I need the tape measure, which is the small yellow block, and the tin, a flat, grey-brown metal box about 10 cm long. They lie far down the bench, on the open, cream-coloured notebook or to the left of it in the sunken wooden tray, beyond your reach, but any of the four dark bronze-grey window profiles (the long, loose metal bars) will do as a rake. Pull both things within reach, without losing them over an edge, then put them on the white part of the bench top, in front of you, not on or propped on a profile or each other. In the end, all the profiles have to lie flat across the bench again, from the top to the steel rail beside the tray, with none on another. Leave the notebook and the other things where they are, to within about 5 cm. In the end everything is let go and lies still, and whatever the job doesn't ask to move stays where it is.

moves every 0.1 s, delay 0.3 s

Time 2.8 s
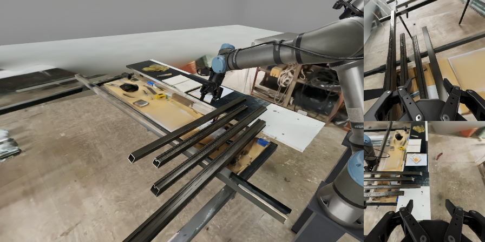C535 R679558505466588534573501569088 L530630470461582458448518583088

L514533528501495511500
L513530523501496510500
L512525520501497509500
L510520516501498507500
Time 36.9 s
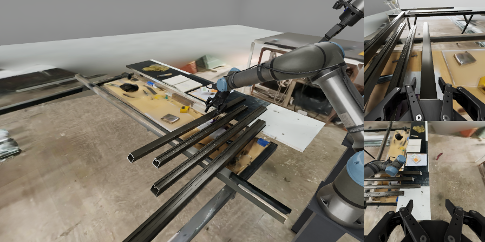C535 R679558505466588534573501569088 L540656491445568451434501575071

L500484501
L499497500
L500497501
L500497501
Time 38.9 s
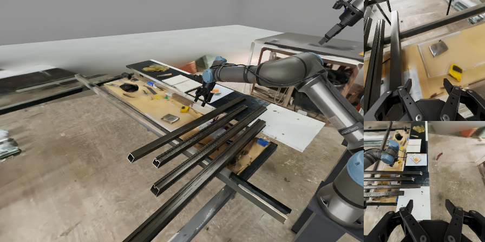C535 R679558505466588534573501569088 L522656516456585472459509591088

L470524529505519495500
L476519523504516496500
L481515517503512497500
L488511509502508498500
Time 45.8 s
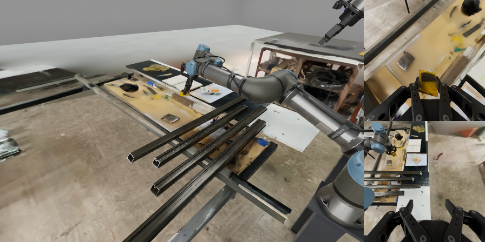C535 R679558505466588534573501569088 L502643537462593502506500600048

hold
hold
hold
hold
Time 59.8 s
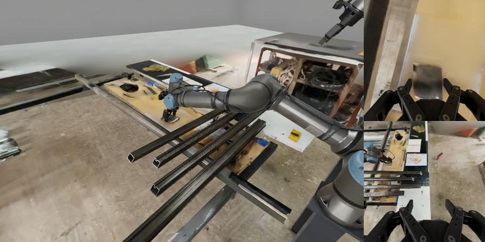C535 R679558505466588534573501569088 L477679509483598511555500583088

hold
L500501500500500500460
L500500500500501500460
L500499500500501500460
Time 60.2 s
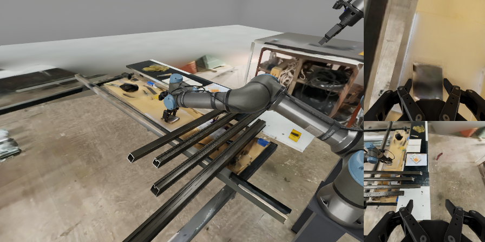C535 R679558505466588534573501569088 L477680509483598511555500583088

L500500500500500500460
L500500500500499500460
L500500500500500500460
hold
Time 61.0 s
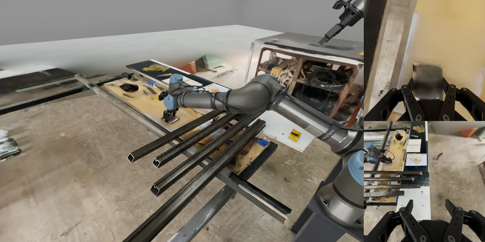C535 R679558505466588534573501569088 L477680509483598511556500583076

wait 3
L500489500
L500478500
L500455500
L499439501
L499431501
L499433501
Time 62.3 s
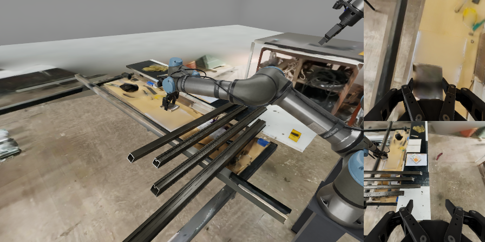C535 R679558505466588534573501569088 L477654509484598511556500583076

L500498500
L500497500
L499497501
L499497500
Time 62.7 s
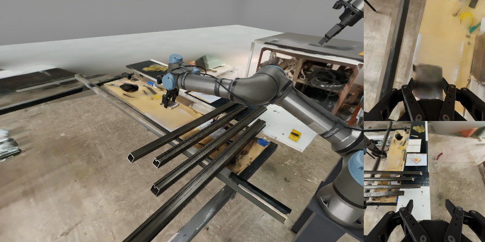C535 R679558505466588534573501569088 L477652509484598511556500583076

L500499500
L501502499
hold
hold
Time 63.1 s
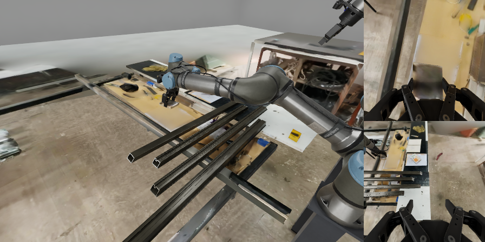C535 R679558505466588534573501569088 L477651509483598511556500583076

hold
L503499503
L514499509
L530499517500501500490
L549499525500503500490
L564498531500504500490
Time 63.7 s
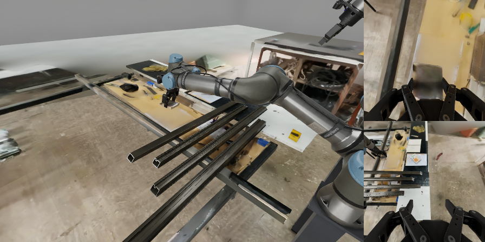C535 R679558505466588534573501569088 L478651509483598511556500583076

L580498534500504500490
L594498533500505500490
L607499529500505500490
L618499523500506500490
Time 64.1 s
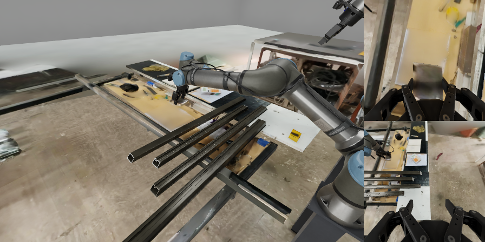C535 R679558505466588534573501569088 L496651518484598512559500581076

L627501514500506500490
L633502503500507500490
L635503491500507500490
L635504479500507500490
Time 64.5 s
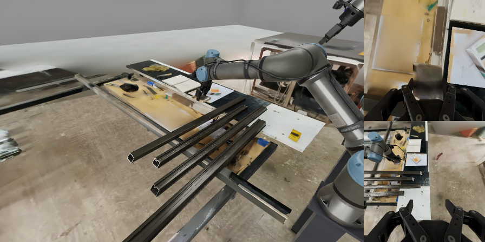C535 R679558505466588534573501569088 L536650528485598513564500577076

L632505466500506500490
L626506455500506500490
L618507446500506500490
L607508440500506500490
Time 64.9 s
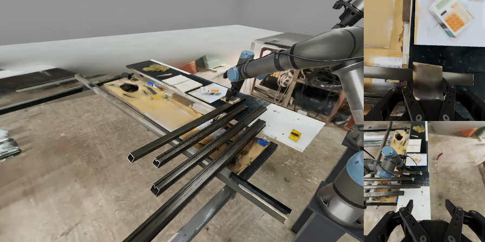C535 R679558505466588534573501569088 L586651524486598515571500571076

L595509436500506500490
L582509436500506500490
L569509438500505500490
L555508443500504500490
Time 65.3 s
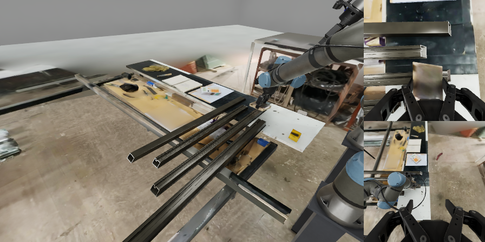C535 R679558505466588534573501569088 L628654504487598516576500565076

L542507451
L530505463500502500490
L518504478
L508502490
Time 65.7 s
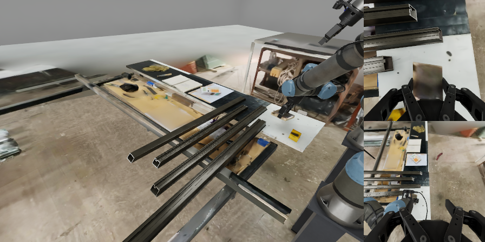C535 R679558505466588534573501569088 L653657482488598517580499561076

L502501497
hold
L500502499
L500502499
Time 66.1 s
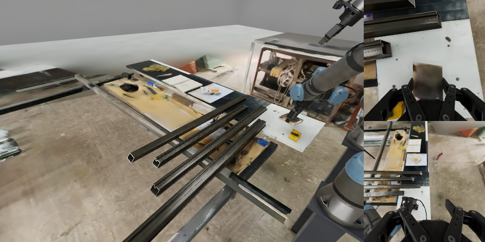C535 R679558505466588534573501569088 L659658474488598517580499560076

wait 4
L500503499
L500506499
L500508500500501501490
L500507500
L501506500
L500505500
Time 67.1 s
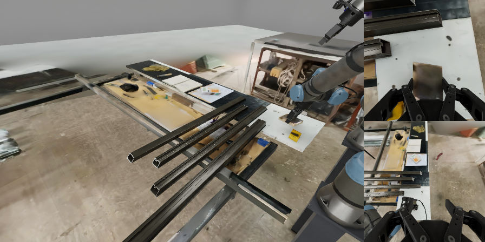C535 R679558505466588534573501569088 L659659474488598517580500560076

L500505500
L500504500
L500504500
L500504500
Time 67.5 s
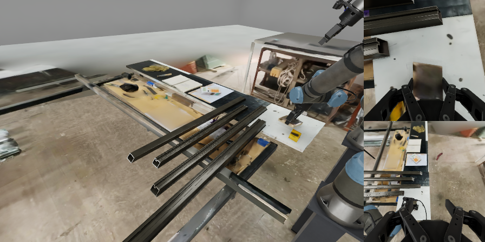C535 R679558505466588534573501569088 L659661474488598517581500559076

L500504500
L500503500
L500503500
L500503500
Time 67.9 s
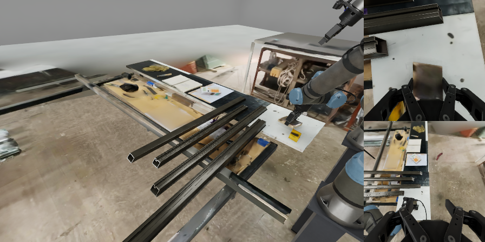C535 R679558505466588534573501569088 L659663474488598517581500559076

L500503500
L500502500
L500502500
L500502500
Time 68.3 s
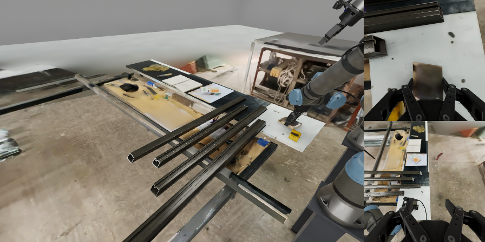C535 R679558505466588534573501569088 L659664474488598517581500559076

L500503500
L500503500
L500503500
L500502500
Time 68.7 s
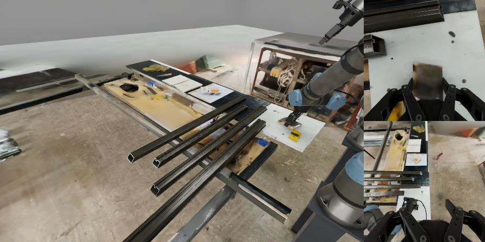C535 R679558505466588534573501569088 L659665474488598517581500559076

L500502499
L500502498
L500502498
L500502498
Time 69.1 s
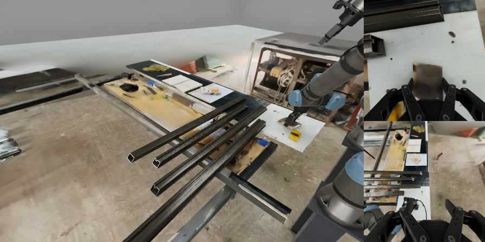C535 R679558505466588534573501569088 L659665474487598517581500559076

L500502498
L500502498
L500502498
L500502498
L500502498498500500514
L500501498498500500512
L500501498499500500512
L500500500500500500509
L500492501
L500484501
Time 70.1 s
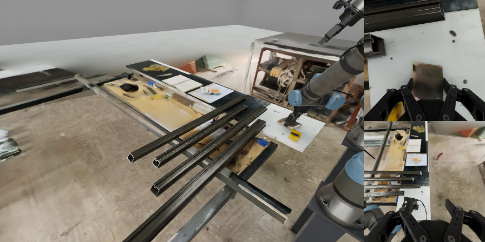C535 R679558505466588534573501569088 L659665474487598516581501559083

L500468501
L500458501
L500451501
L500451501
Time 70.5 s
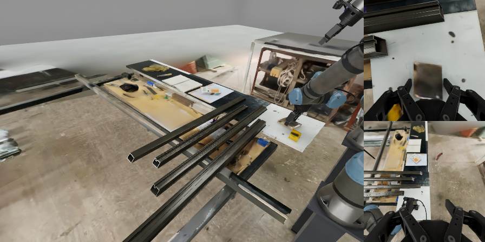C535 R679558505466588534573501569088 L659662473487598515581501559088

L500468501
L500486501
hold
hold
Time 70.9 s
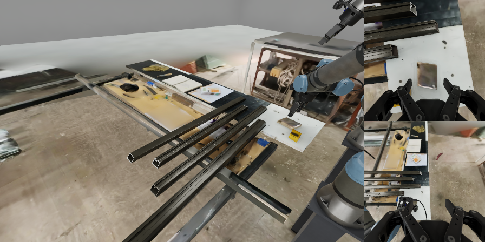C535 R679558505466588534573501569088 L659646473487598516581501559088

hold
hold
hold
hold
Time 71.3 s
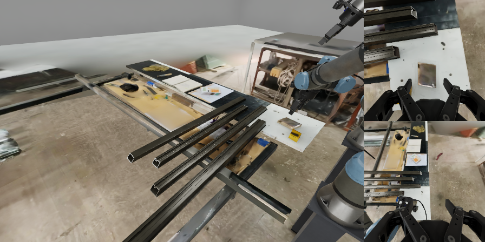C535 R679558505466588534573501569088 L659645474487598516581501559088

hold
hold
hold
hold
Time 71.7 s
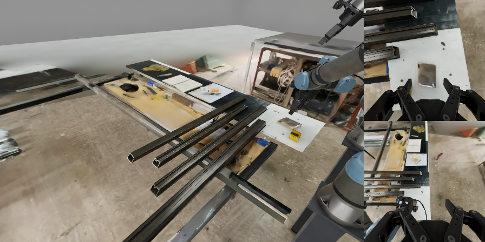C535 R679558505466588534573501569088 L659645474487598516581501559088

hold
hold
hold
hold
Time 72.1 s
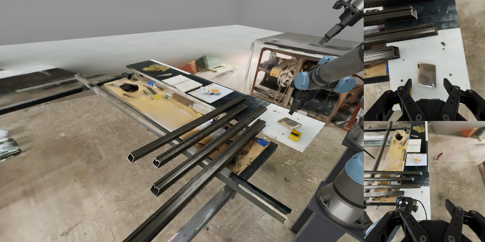C535 R679558505466588534573501569088 L659645474487598516581501559088

done
